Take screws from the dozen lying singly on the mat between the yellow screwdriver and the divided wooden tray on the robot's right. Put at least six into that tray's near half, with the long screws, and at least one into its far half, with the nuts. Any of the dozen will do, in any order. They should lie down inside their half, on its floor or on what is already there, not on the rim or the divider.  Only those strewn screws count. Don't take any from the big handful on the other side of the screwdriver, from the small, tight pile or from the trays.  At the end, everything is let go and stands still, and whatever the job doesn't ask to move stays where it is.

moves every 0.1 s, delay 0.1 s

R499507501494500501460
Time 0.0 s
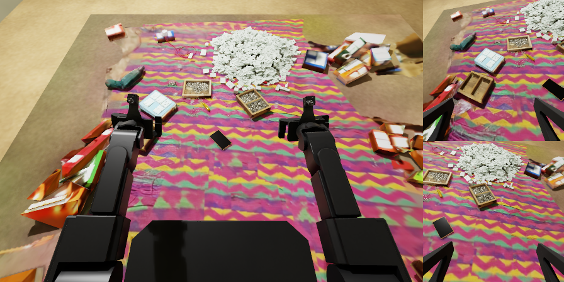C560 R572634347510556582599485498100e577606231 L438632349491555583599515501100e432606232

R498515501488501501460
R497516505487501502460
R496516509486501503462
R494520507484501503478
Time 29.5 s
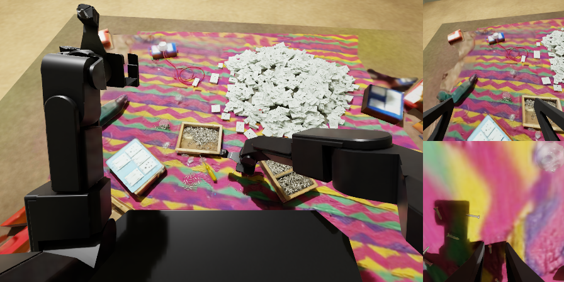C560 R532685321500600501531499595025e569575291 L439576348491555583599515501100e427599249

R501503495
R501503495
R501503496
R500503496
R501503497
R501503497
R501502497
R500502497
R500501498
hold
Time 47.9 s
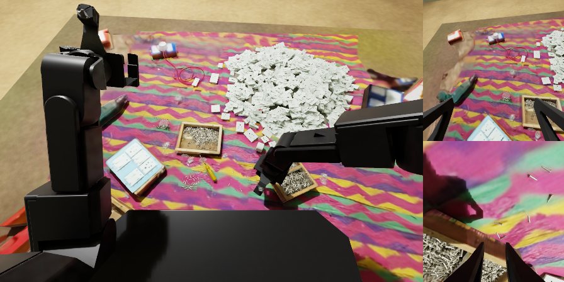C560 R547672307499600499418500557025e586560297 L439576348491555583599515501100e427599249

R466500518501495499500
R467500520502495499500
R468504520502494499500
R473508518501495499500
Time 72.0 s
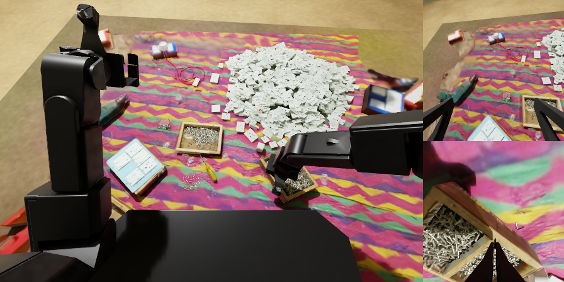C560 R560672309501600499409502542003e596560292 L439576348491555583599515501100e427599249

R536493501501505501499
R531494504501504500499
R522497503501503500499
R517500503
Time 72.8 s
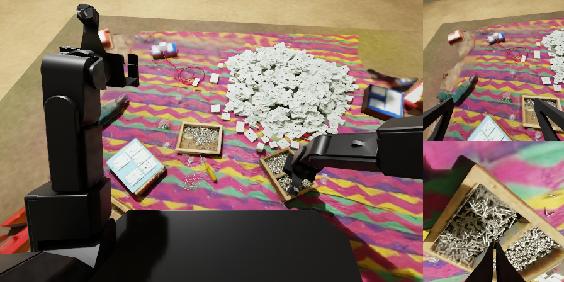C560 R574672309498600500412499548003e604557288 L439576348491555583599515501100e427599249

R511506500
R509508498
R508509497499502499499
R508509498
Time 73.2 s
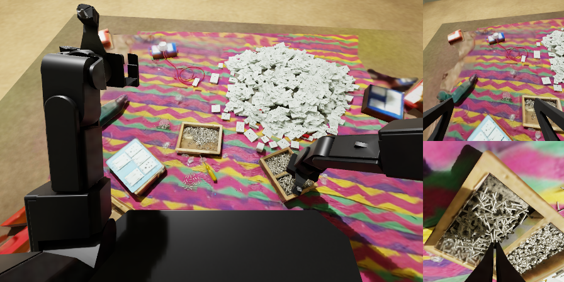C560 R577673309499600501413499549003e605557287 L439576348491555583599515501100e427599249

R505506500
R501503500
hold
hold
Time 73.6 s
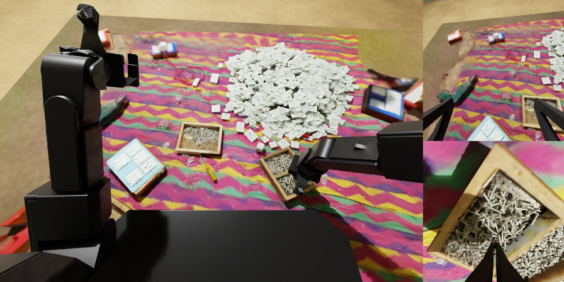C560 R579675309500600500414500550003e605558287 L439576348491555583599515501100e427599249

hold
R499501500500500500515
R499500500500500500515
R499499500500500500512
R500497500
R494492500500501501505
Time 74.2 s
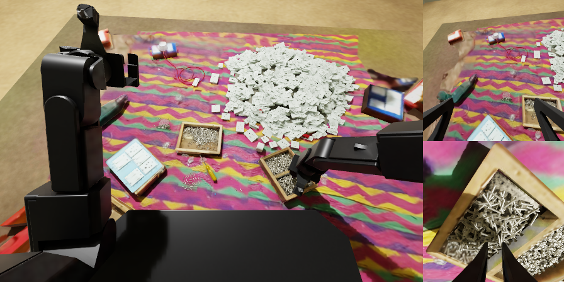C560 R579675309500600500414500550017e605558287 L439576348491555583599515501100e427599249

R491486501501503500505
R475486502501504502500
R462488503500504503500
R473492504500503502500
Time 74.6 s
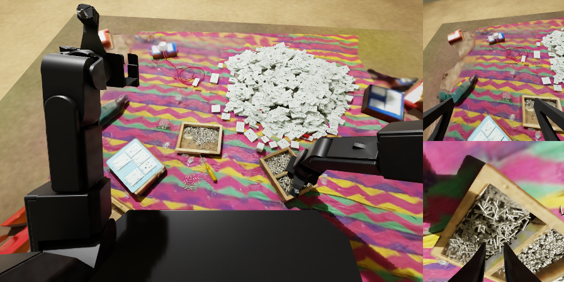C560 R576673307503600499416502554021e604558287 L439576348491555583599515501100e427599249

R464495505501501503500
R462495504501503502500
R457496502500503503500
R454498498499502503500
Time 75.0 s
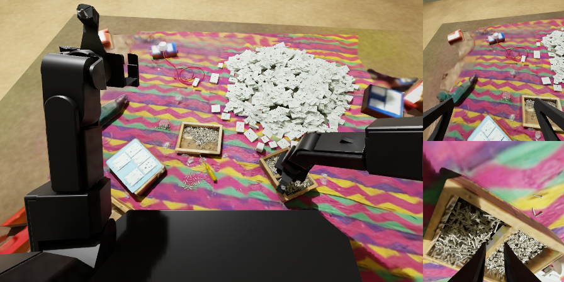C560 R565671309503600501418502557021e600560289 L439576348491555583599515501100e427599249

R457499496499502502500
R459499498500503502500
R460500499499504502500
R460501499499504502500e475509506
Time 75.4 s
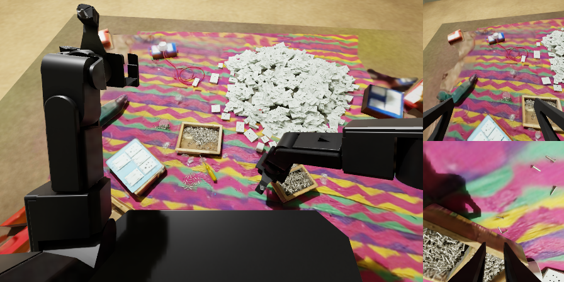C560 R548671308501600501419501559021e592565291 L439576348491555583599515501100e427599249

R463503501500503501500e475508506
R466506502500502500500
R470510500499504500500
R473511498499504501500
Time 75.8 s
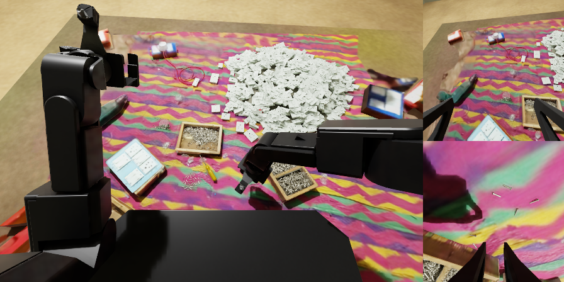C560 R533673308500600501421499561021e582569293 L439576348491555583599515501100e427599249

R483507499499503500500
R492509501499504500500
R495512503500504500500
R496513501500503500500
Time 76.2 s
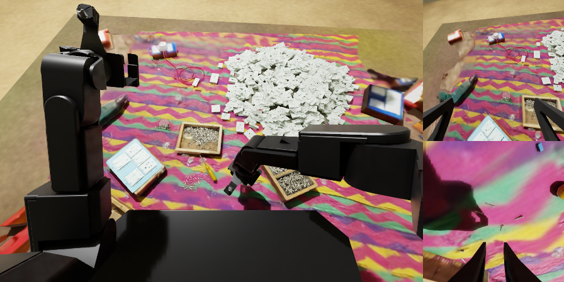C560 R527676308500600501423500563021e575572292 L439576348491555583599515501100e427599249

R495511499
R498509501
R501505502
R503506501500501499500
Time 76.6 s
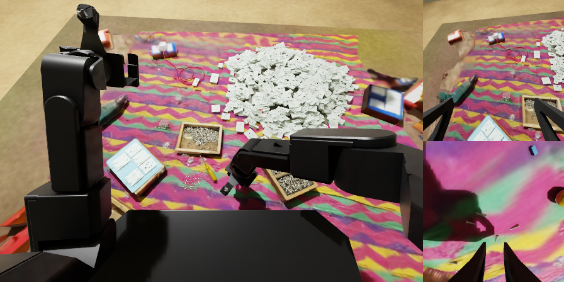C560 R524680308499600500425499566021e570575291 L439576348491555583599515501100e427599249

R502508500
R501509500
R501508499
R502505500
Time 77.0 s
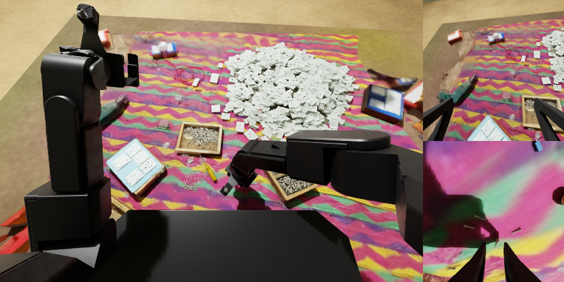C560 R524683308499600500425499566021e568575291 L439576348491555583599515501100e427599249

R502502500
R502501500
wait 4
R501503500
R502505499
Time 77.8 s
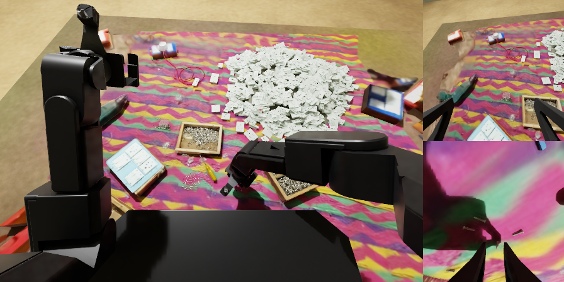C560 R525683308500600500425500566021e568576291 L439576348491555583599515501100e427599249

R502506499
R500506498
R499505499
R499504500
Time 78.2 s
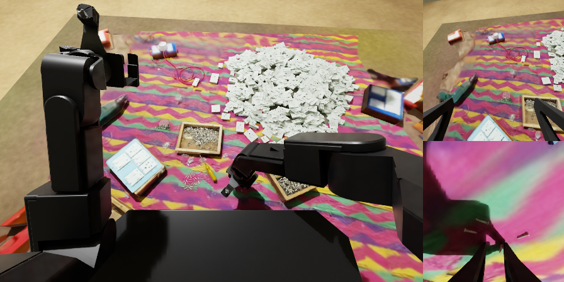C560 R526685308500600500425500566021e567576290 L439576348491555583599515501100e427599249

R499503500500501500480
R500502501500501500479
R500502499500501500492
R500502499
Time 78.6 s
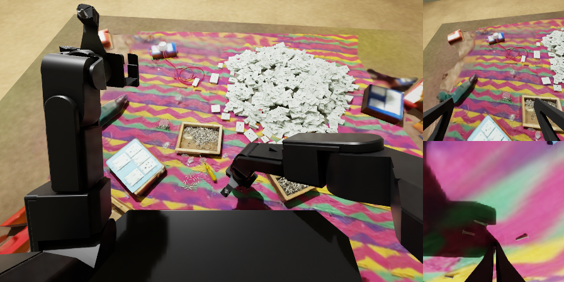C560 R525686308500600500425499566003e566577290 L439576348491555583599515501100e427599249

R500502498
R500502498
R500497498
R500491499
R503480498499504501499
R505469500499507502499
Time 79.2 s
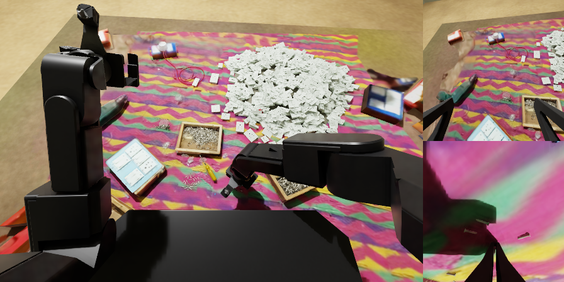C560 R526684307502600501426501567003e569576290 L439576348491555583599515501100e427599249

R524466504500510502499
R536467504501512503499
R541476504501511502499
R538484503501509502499
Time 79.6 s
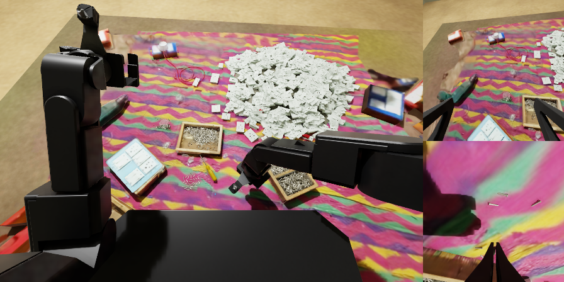C560 R537675306502600500437501577003e584573287 L439576348491555583599515501100e427599249

R531490499500507502499
R518493497500505502499e520491496
R521495498500506502499
R530495500500505501499
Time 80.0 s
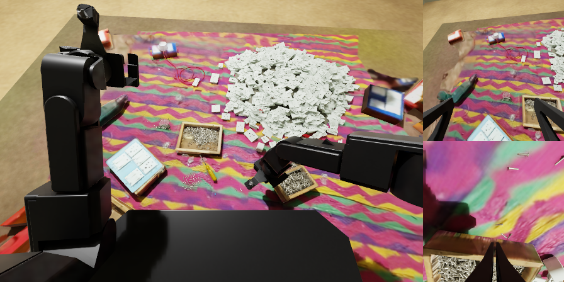C560 R549672306500600500445500584003e597570284 L439576348491555583599515501100e427599249

R540494502500508500499
R530495502500506499499
R525495500500506501499
R526496500501507502499
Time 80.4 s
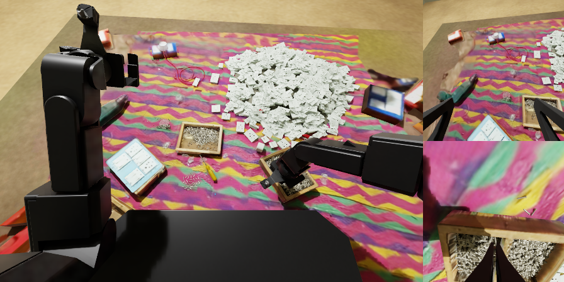C560 R563672305502600500452501588003e605567281 L439576348491555583599515501100e427599249

R531496499500508501499
R530496499500507500499
R522499501501506501499
R516501501500505501499
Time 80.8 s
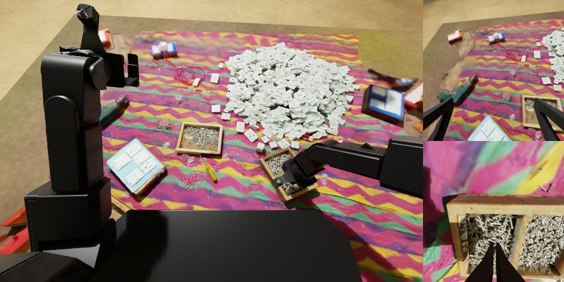C560 R572672304501600500459500591003e610565277 L439576348491555583599515501100e427599249

R518502500500505500499
R520501502500505500499
R519500502500505499499
R513502503501504499499
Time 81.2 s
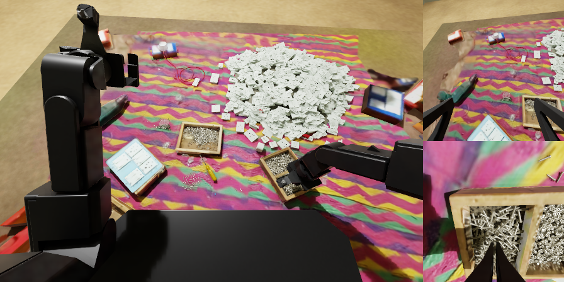C560 R577673304499600500463500593003e612564276 L439576348491555583599515501100e427599249

R507504503
R507505502
R506505503500502500499
R506505503500502499499
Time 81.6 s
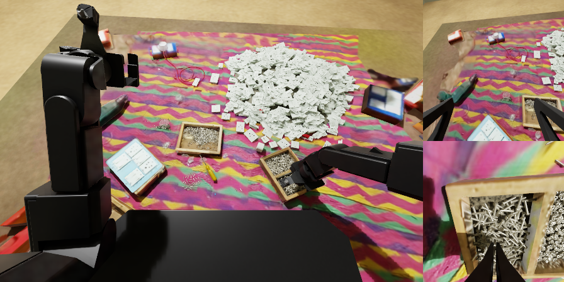C560 R580675304499600500467500594003e612565275 L439576348491555583599515501100e427599249

R503504502
R498501502
R497499503
R498499503
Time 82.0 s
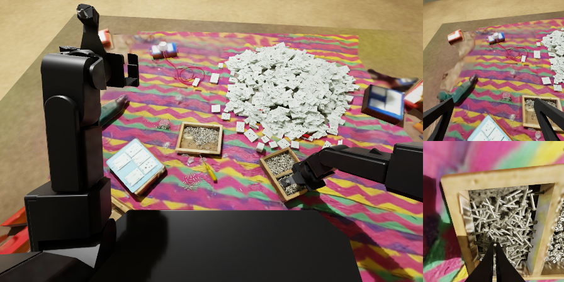C560 R581677303500600499468501595003e612565275 L439576348491555583599515501100e427599249

R498499503
R498499503
R498499503
R499499502
R499499502
R499499502
R499499502
R499499502
R500499502
R500499502
hold
R500500501501501500515
R501499500501501500515
R501498500500500500512
R500497499
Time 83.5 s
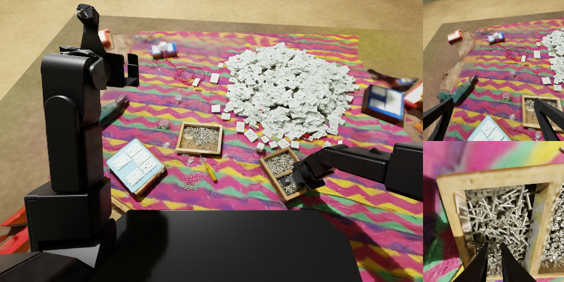C560 R581676304500600500469500595016e612565275 L439576348491555583599515501100e427599249

R495491500500503501510
R491486499500505501510
R479486501500508501505
R470490501500509501500
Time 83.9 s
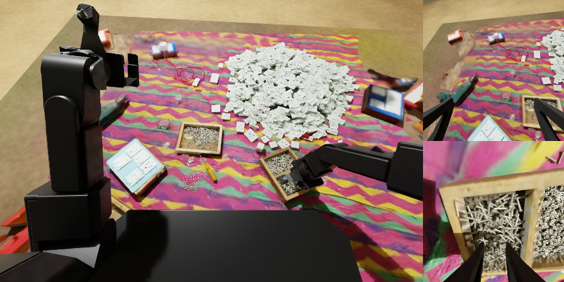C560 R578673305501600501473500596026e612565274 L439576348491555583599515501100e427599249

R474496500500505502500
R467503494498503503500
R463504494498505502500
R458503497499506502500
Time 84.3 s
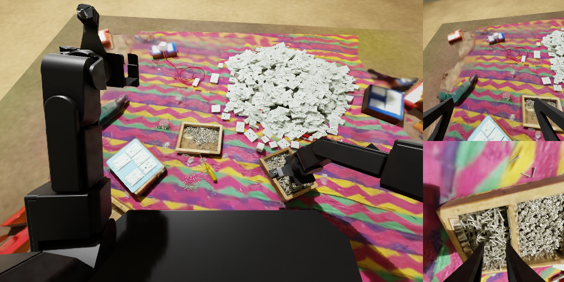C560 R570670307502600501482499598026e611567275 L439576348491555583599515501100e427599249

R458503497499506502500
R459503497499506502500
R461503496499506502500
R461504497498506502500
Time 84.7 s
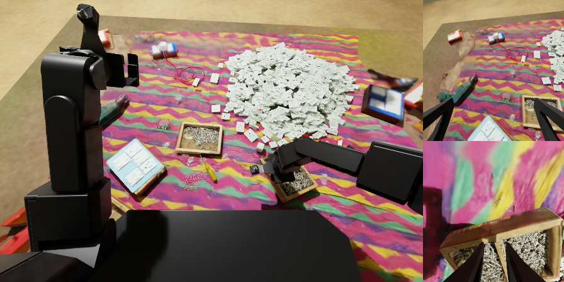C560 R555670309501600502490498600026e603573276 L439576348491555583599515501100e427599249

R461504496498507501500
R462504498499507501500
R462506496498507502500
R465507496498507500500
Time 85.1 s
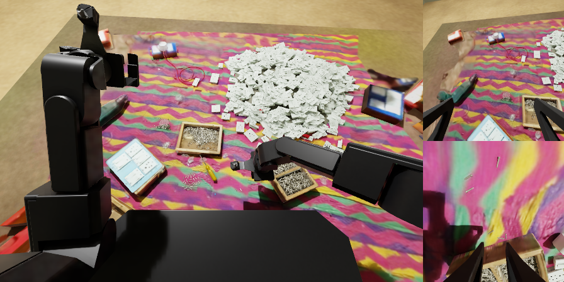C560 R539669310500600502498498600026e594578278 L439576348491555583599515501100e427599249

R466508496498507500500e473510505
R464511496498507501500e470510506
R470514497498505499500
R474514499498506499500
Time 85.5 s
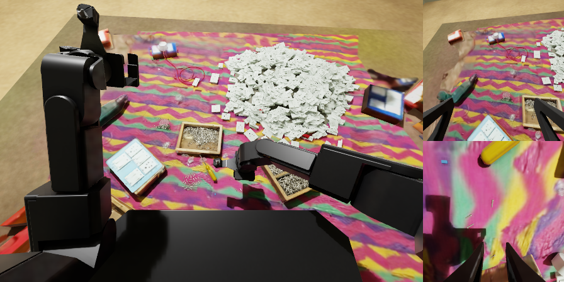C560 R524671311499600502508498600026e584582279 L439576348491555583599515501100e427599249

R484511498498505499500
R493514495498504499500
R498518494498504499500
R499520493498504498500
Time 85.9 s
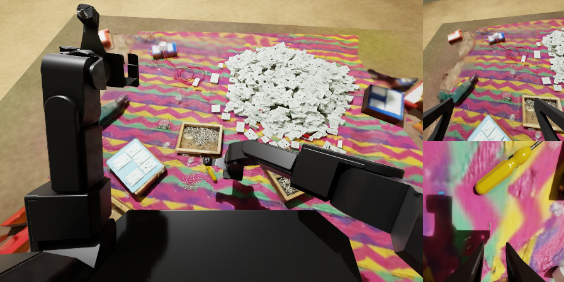C560 R517675312499600502513498599026e575584281 L439576348491555583599515501100e427599249

R497517492498503499500
R497514493498502499500
R502511494
R503511494
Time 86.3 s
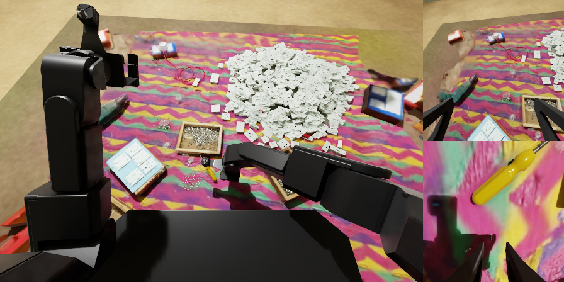C560 R515679312499600501517499599026e571585281 L439576348491555583599515501100e427599249

R503512494499502499500
R502513493
R502513492
R502510492
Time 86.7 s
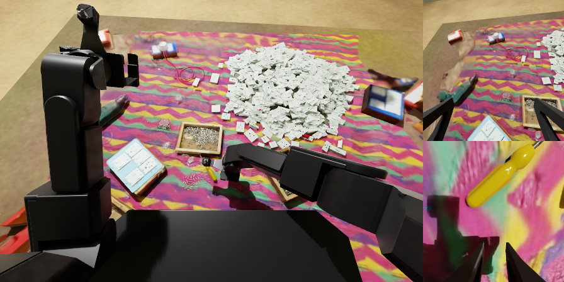C560 R515681313498600501519499598026e570585281 L439576348491555583599515501100e427599249

R503508492
R502506492
R502506492
R501506492
R501506492
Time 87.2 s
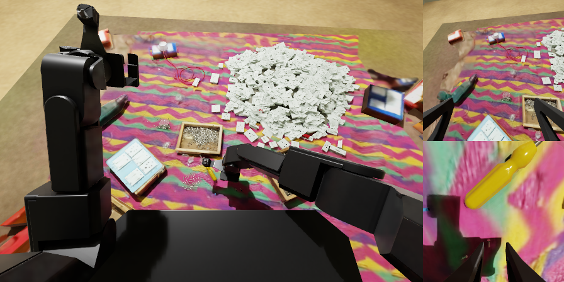C560 R516682312499600501520500598026e569586281 L439576348491555583599515501100e427599249

R501505494
R501502497
hold
hold
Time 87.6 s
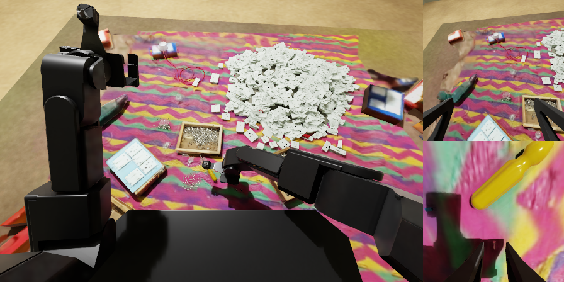C560 R516683311499600500519500598026e568586280 L439576348491555583599515501100e427599249

R501503500
R501505500
R502506499
R502506499
R501505499
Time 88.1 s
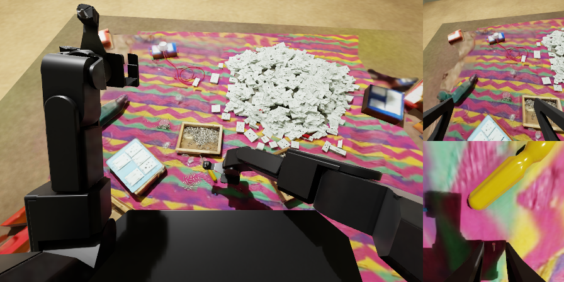C560 R516685311499600500519500598026e568586280 L439576348491555583599515501100e427599249

R501505499
R500504499500501499475
R500502499500501499475
R501502499500500500489
